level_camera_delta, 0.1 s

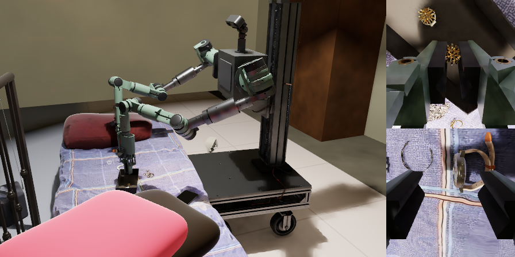R -425 737 1835, 0 99 -17, -35 15 92, 45. L -326 783 1536, 0 100 0, -77 0 63, 9. Base. Camera 858, 0 34 94, 100 0 0

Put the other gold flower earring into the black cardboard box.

R500500500500500500502 L499509500500500500497 B500500500
